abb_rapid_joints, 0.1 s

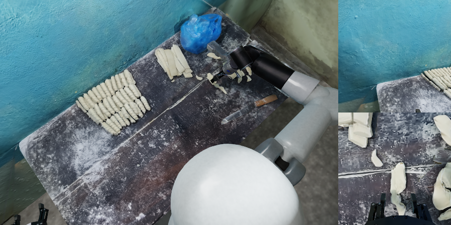R joints 5 85 -13 -92 109 63 -26, 395 -499 60, 27 -3 -96, -12 -99 0, 48. L joints 14 25 -53 -121 -17 47 -57, 395 432 249, 93 -25 -28, -26 -97 0, 69. Camera 133 59 1021, 27 -24 -93, -66 -75 0
T_ROB_R: MoveAbsJ [4.6,84.6,-12.6,-92.3,108.7,62.8,-25.6], vmax, fine, tool0;
T_ROB_R: g_MoveTo 47.9;
T_ROB_L: MoveAbsJ [13.8,25.2,-52.8,-120.6,-17.3,47.0,-57.3], vmax, fine, tool0;
T_ROB_L: g_MoveTo 69.4;

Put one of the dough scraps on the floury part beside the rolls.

T_ROB_R: MoveAbsJ [7.7,83.9,-16.4,-91.8,108.0,62.3,-25.4], vmax, fine, tool0;
T_ROB_R: g_MoveTo 46.6;
